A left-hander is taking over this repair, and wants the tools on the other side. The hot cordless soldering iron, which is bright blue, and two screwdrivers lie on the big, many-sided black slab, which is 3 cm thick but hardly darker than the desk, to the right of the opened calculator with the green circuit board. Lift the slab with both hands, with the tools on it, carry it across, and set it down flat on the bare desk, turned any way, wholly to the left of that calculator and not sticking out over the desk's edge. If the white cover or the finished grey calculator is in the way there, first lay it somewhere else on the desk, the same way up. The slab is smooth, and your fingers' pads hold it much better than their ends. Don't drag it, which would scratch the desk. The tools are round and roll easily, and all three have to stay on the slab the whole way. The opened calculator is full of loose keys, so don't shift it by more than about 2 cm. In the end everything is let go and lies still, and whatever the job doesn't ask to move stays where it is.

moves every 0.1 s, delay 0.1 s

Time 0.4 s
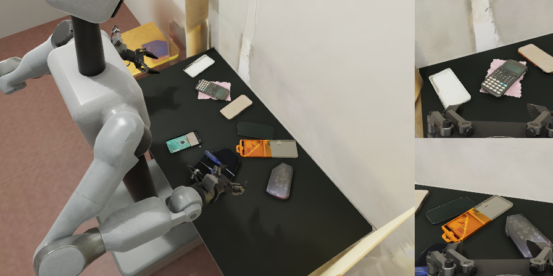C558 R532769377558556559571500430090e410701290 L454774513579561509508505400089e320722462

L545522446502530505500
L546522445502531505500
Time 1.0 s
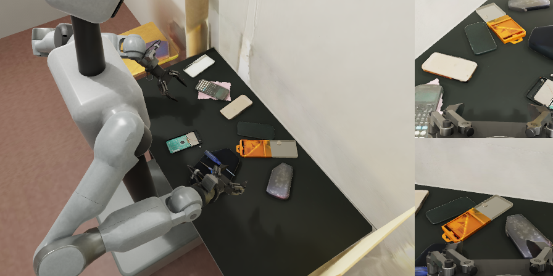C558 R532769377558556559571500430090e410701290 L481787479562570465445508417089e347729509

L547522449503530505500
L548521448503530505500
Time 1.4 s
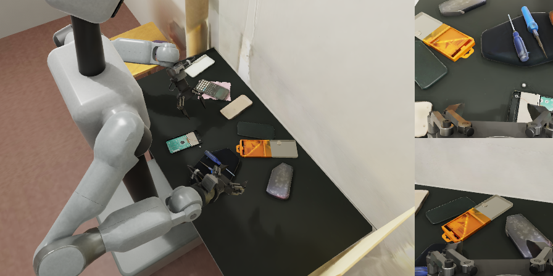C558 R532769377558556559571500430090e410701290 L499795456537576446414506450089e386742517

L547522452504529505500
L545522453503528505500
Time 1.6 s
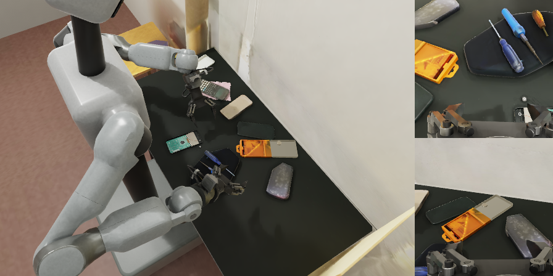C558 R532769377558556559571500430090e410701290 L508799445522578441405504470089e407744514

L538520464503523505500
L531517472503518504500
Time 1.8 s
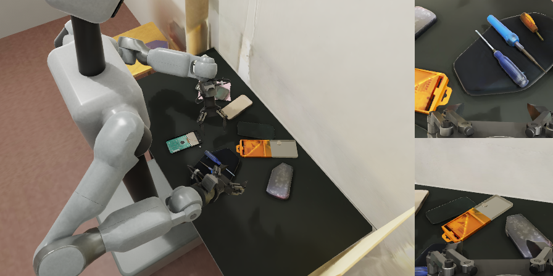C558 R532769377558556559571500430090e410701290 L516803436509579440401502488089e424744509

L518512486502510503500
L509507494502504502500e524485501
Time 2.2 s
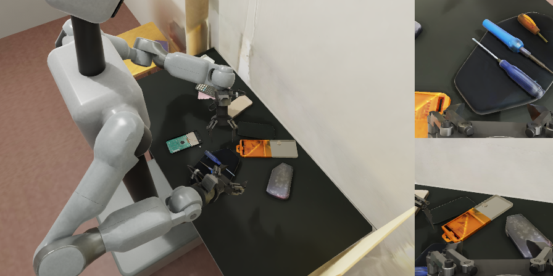C558 R532769377558556559571500430090e410701290 L521805431501581441400500498089e437740506

L500502502
hold
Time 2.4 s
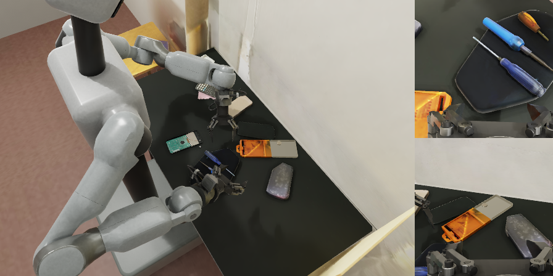C558 R532769377558556559571500430090e410701290 L521806431501581441400500498089e437739506

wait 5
R500502498e502497498
R499506493496499500500e507487493
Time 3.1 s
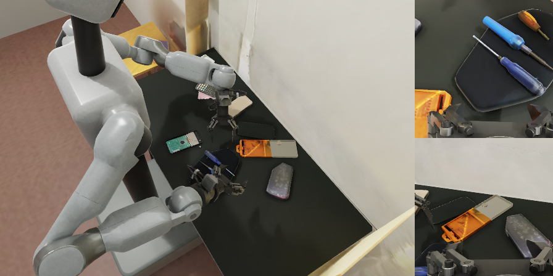C558 R532768377558556559571500430090e410700289 L521806431501581441400499498089e437739506

R497514486492498500500e515473487
R494518482490496500500e524460482
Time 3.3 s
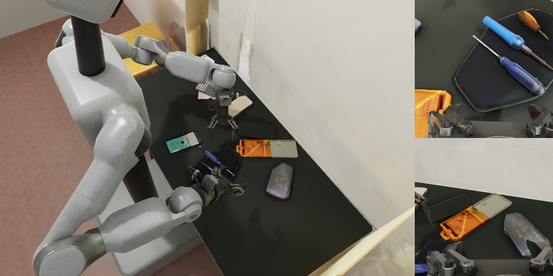C558 R532770375558558557572496431090e413696287 L521806431501581441400499498089e437739506

R491524479488495500500e534450481
R487528480487493501500e545445481
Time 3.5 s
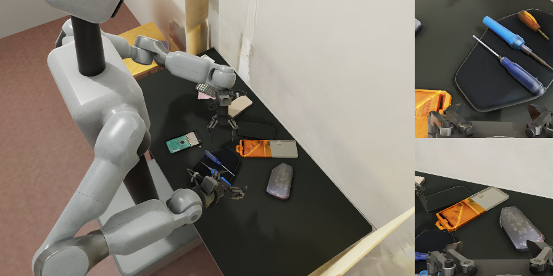C558 R532774370557562554573490433090e419687284 L521806431501581441400499498089e437739506

R482531484487491502500e556444485
R478533489488490503500e565447490
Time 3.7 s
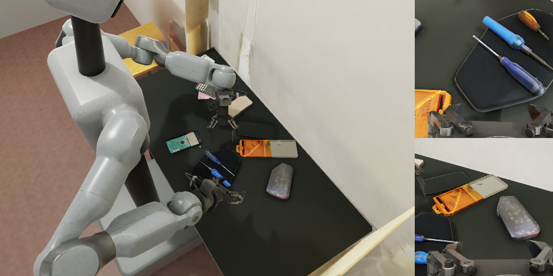C558 R530779367555566551577485438090e429676280 L521806431501581441400499498089e437739506

R472535495491489504500e573454496
R466536501494489506500e577464502
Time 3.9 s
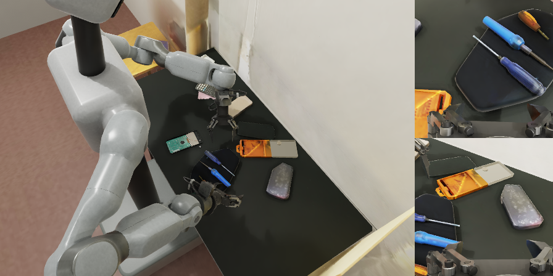C558 R526784366551569551581482444090e442667279 L521806431501581441400499498089e437739506

R459538505496490507500e577476507
R454537509498491508500e575489511
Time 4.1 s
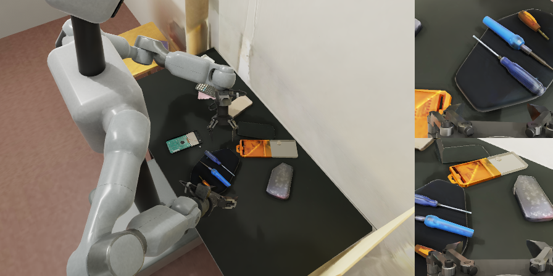C558 R520790367546572552584483449090e456662280 L521806431501581441400499498089e437739506

R449535510500493509500e568500513
R449531510502495510500e559509514
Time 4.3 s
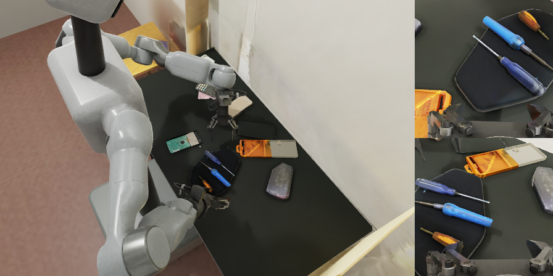C558 R512797369540574554587487452090e470661282 L521806431501581441400499498089e437739506

R451528509502497510500e549515513
R458523507502498508500e538518511
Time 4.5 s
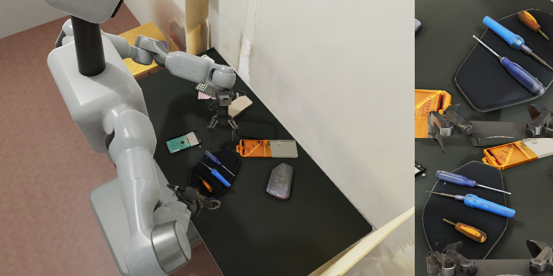C558 R503802371535575556588494454090e479663284 L521806431501581441400499498089e437739506

R466516506502499507500e526516508
R478510503501500505500e515510505
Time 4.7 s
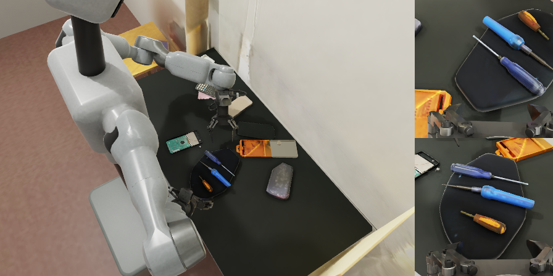C558 R496805373531576558589498454090e485666286 L521806431501581441400499498089e437739506

R490505501e507505502
R497502499
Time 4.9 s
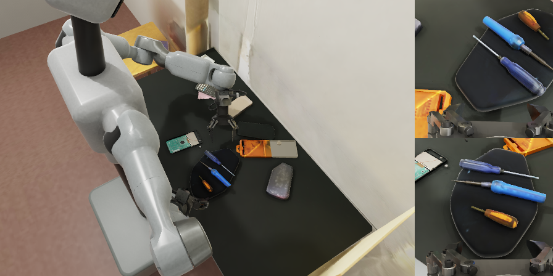C558 R494806373530576558589500454090e487667286 L521806431501581441400499498089e437739506

hold
hold
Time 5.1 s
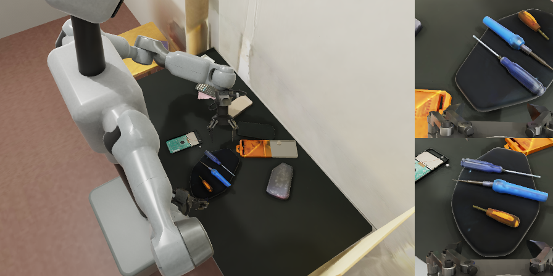C558 R493806373529576558589500454090e487668287 L521806431501581441400499498089e437739506

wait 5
R500504501 L500503500
R501508501 L499507499
R501515503 L499515498
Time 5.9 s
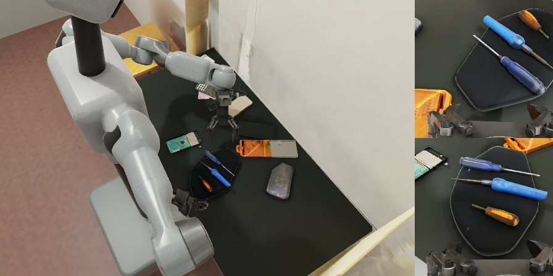C558 R494807373530576558589500454090e488669287 L521807432501581441400500497089e437740506

R501520504 L498521496e502498500
R501522506 L498524496e503498500
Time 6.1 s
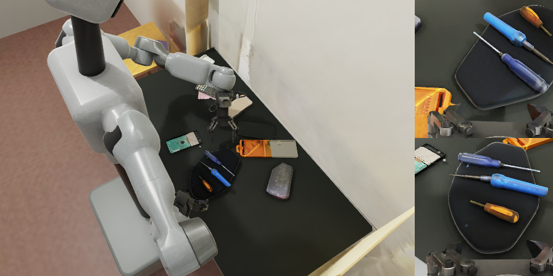C558 R494811373530576557589500454090e491673288 L521811430501581441400500497089e438739506

R501523507 L498523499
R501521507 L499521498
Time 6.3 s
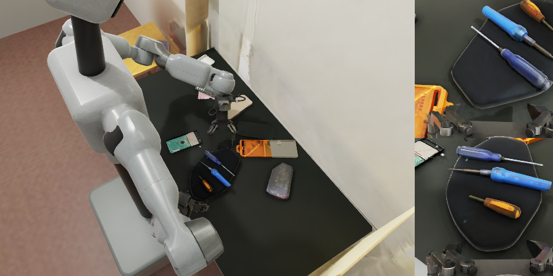C558 R495816373530576557589500453090e494678289 L521815431501581441400500497089e438740505

R501519507 L498520496499499500500
R501511506 L498512495
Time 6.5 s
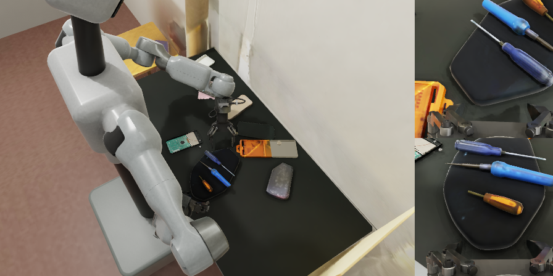C558 R495819374530576557589500454090e497682291 L521819430502581441400500497089e438741504

R501504506 L497506495
R502501506 L499501493e505496501
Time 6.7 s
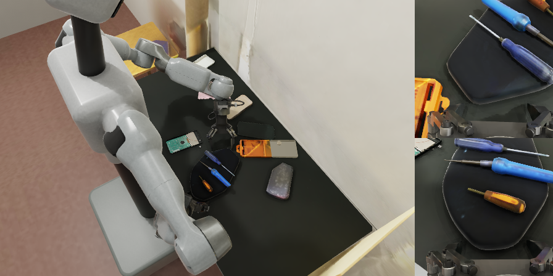C558 R495821375529576557589501454090e498683291 L520820430502581441400500496089e438741504

R503500507 L499500493e505496501
R504499507 L499499494
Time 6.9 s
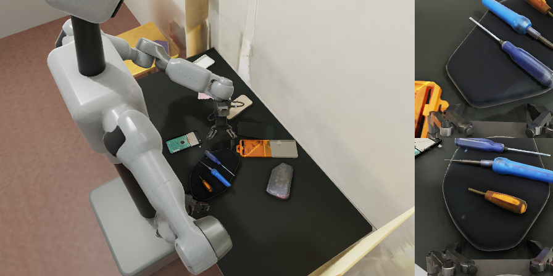C558 R495821376529576557589501454090e498684292 L520821428502580441400500496089e438740504

R504498507 L499499494
R503497508 L498499492
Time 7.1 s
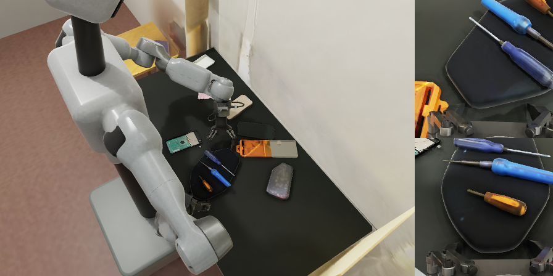C558 R496821376530577557589500454090e498684292 L520820428502581441400500496089e439740504

R502497508 L497500492
R502497507 L496500493
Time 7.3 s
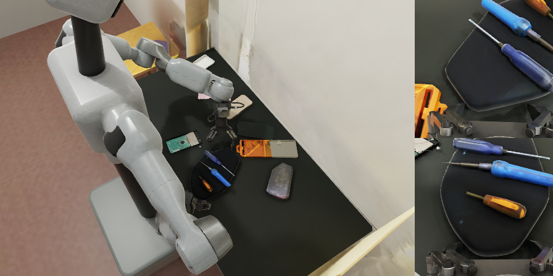C558 R497821377530577557589500454090e498684292 L520820427502581441400500496089e438740504

R503496507 L496499493
R504495508 L495499492
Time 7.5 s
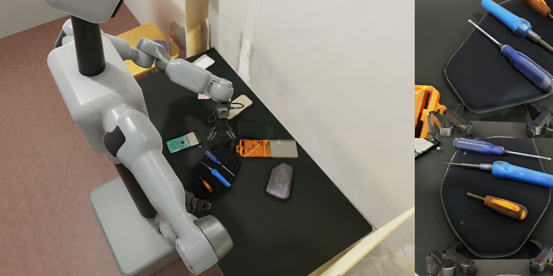C558 R496821378529577557589500454090e498684292 L520820427503581441400500496089e438741504

R505495508 L494499491
R506494508 L493499491e502498501
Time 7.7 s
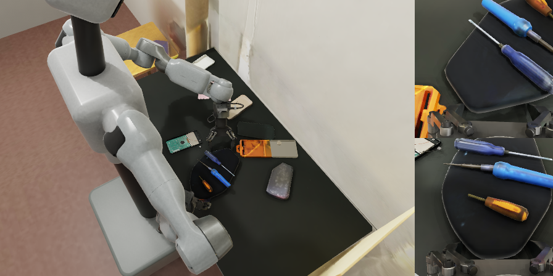C558 R496821378529577557589501454090e498684292 L520821426503581442400500495090e438740504

R506494509 L493499490e502497501
R506494509 L493499491
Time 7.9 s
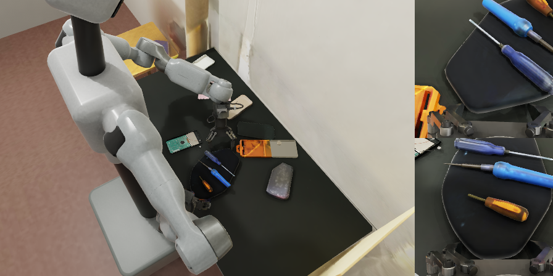C558 R496821378528578556589501454090e498684292 L520821426504581442400501495090e438740504

R506494509 L493498491
R506494509502500498488 L493498491
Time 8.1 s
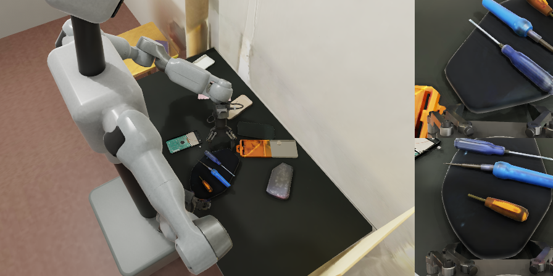C558 R496821378528578556589501454090e498684292 L520821426504581442400501495090e438740505

R506494509502500498488 L493498491
R506493508502500498488 L493497491
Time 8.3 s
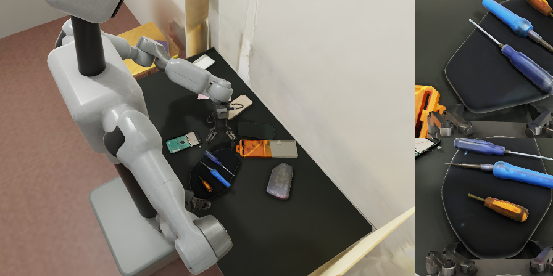C558 R496821378528578556589500454090e498684292 L520821426504581442400501495090e438740505

R506493508 L493497491
R506491508 L493495490
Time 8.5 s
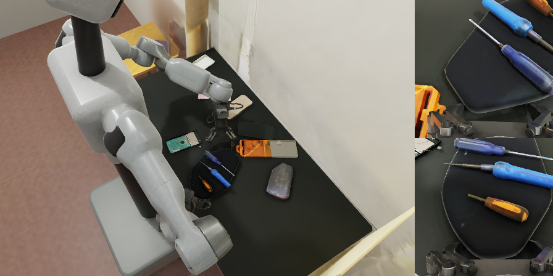C558 R496821378529578556589500454090e498684292 L520821427504581442400501495090e438740505

R506490508 L494493490
R506489508 L494492490
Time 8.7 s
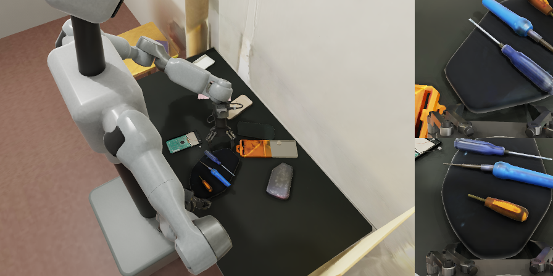C558 R496820378529578556589500454090e497683291 L520820426504582442400501495090e438740505

R506489508 L494492490
R506490508 L493493490
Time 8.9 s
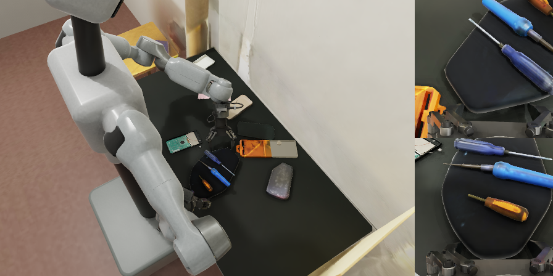C558 R496819378529578556589500454090e497682291 L520819426504582442400501495090e438739505

R506491508 L494493491
R506492508 L494494491
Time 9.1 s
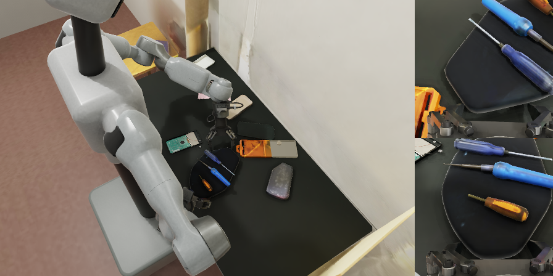C558 R496818378529578556589500454090e496682291 L520819427504582442400501495090e438739506

R506493508 L494495490
R506494508 L494496490
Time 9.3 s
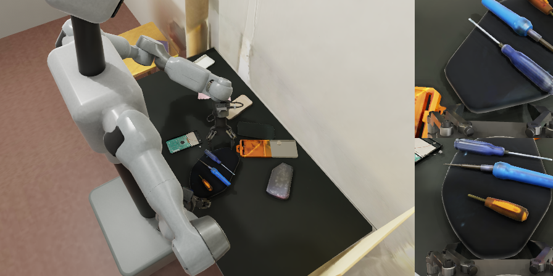C558 R496818378529578556589500454090e496681291 L520819427504582442400501495090e438739506

R506494508 L494496490
R506494508 L494496490
R506494508 L494496490
R506494508 L494496490
R506494508 L494496490
R506494508 L494496490
R506494508 L494496490
R506494508 L494496490
R506494508 L494496490
R506494508 L494496490
R506493508 L494494490
R506491509 L494493490
R507489509 L494490489498502501500
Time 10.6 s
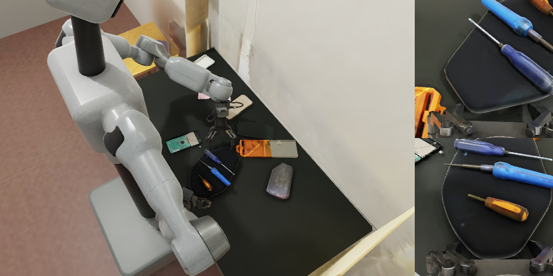C558 R496818378529578556589500454090e496681290 L520818427504582442400501495090e438739506

R507487508 L493488489498502501500
R507486509 L493486489498502501500
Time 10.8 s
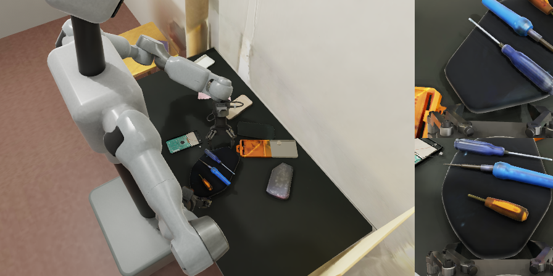C558 R496816378528578556589500454090e495680290 L520817427504582443400500494090e438739506

R506486509 L493486489498502501500
R506486511 L492486492498502501500
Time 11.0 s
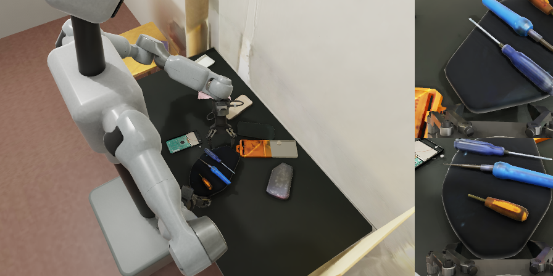C558 R496815378528578556589500454090e494679289 L520815427504582443400500494090e438738507

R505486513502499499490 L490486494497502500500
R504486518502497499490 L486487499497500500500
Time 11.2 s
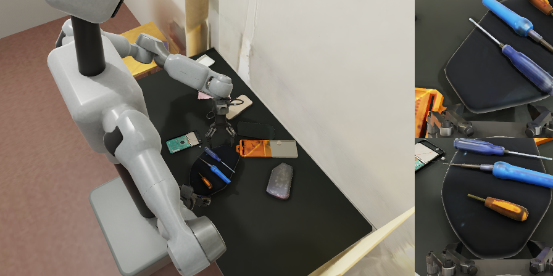C558 R496813379528578556589501455090e494677289 L519813428504582443400500494090e437738508

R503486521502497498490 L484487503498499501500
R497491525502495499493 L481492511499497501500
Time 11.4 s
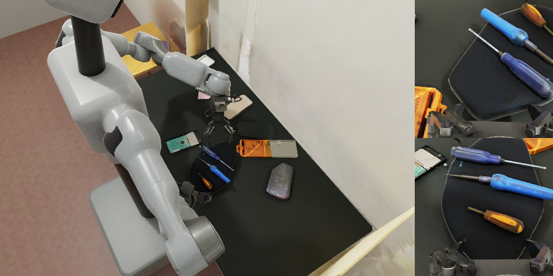C558 R498810384528576558590500457079e493677289 L515811428503581441400499493090e434737511

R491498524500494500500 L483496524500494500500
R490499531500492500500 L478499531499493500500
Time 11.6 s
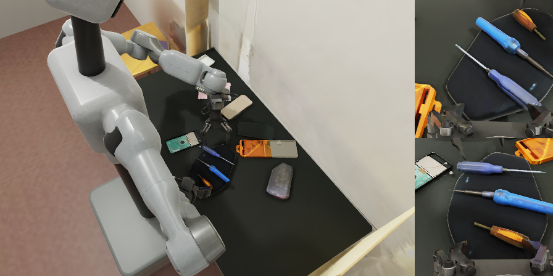C558 R496810388526577559592499460078e495679290 L512810434506581442401499489090e429737514

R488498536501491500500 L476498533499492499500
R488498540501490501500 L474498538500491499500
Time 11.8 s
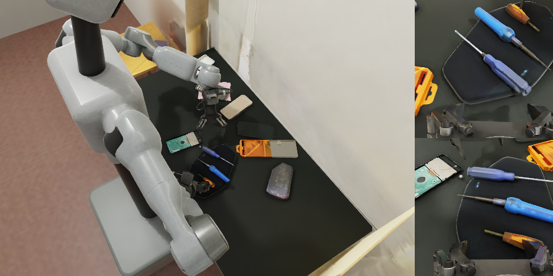C558 R495810394523577560594499466078e497682291 L508810441510581442402499483090e421736519

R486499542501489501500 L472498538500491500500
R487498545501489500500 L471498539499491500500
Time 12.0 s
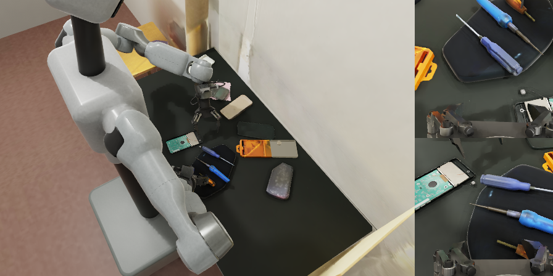C558 R493810402518577562596500473078e500687294 L503810450513581443403499476090e411734523

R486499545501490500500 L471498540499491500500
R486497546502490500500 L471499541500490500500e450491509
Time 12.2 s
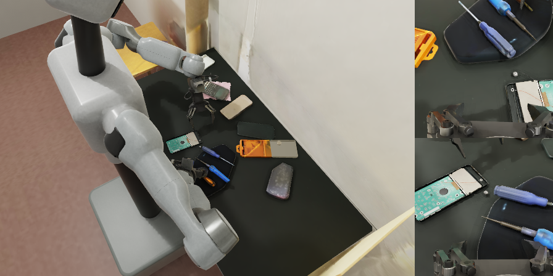C558 R491810410514577563598499479078e504692297 L497810459517581444405499469090e402732526

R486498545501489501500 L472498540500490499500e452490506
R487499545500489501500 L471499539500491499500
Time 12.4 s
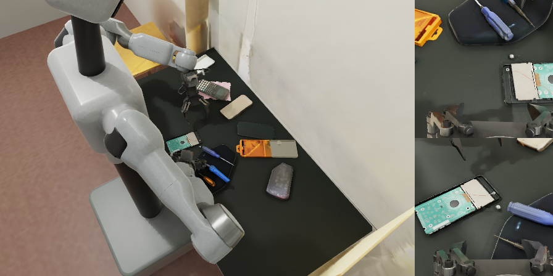C558 R488809419509577564599500486078e509697302 L491810467522581445407499462090e392729528

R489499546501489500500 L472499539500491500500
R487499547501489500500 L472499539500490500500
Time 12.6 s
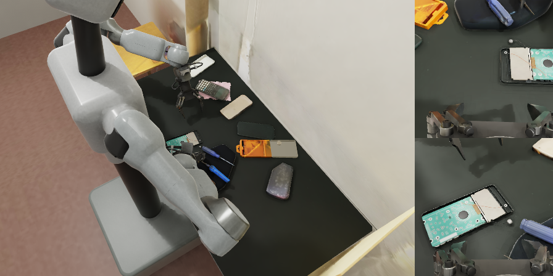C558 R486809428504576564600500493078e513701308 L486810476525581447410499456090e383726530

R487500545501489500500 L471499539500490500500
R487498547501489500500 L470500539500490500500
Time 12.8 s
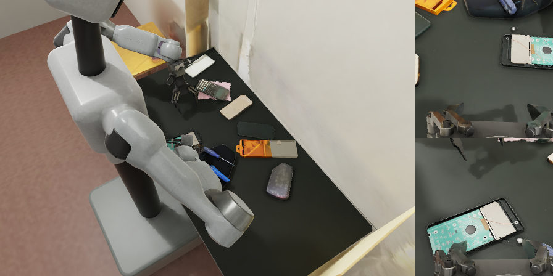C558 R484809436499576565600501501078e517706314 L480810485530581449414499449090e376720531

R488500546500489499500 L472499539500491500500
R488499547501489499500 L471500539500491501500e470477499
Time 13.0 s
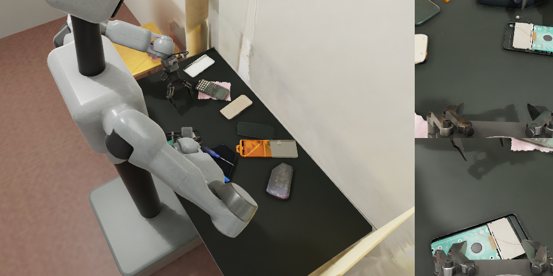C558 R482809445495577564600500508078e521710322 L475810492533580451417499444090e369715532

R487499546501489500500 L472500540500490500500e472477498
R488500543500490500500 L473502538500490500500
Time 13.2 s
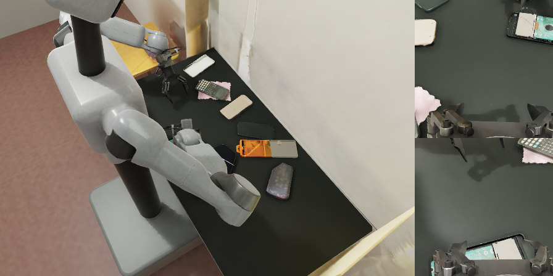C558 R479809454490576564599500515078e524713330 L470810500537580453422499438090e363710532

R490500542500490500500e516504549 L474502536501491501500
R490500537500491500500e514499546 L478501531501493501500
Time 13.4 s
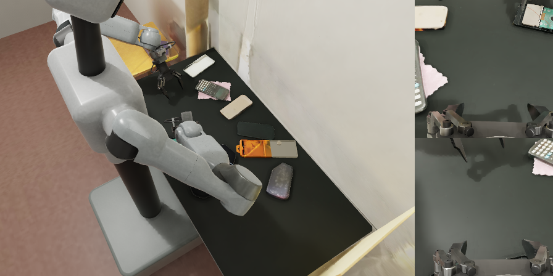C558 R477809462485576563598501521078e527714339 L465810508540580456426499433090e359705532

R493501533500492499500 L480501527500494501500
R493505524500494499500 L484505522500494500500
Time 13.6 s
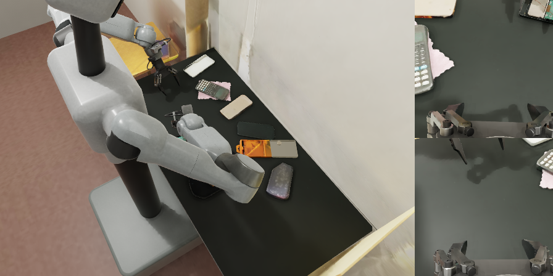C558 R476809469482576563596501527078e529714347 L461810513541580457429499430090e357701532

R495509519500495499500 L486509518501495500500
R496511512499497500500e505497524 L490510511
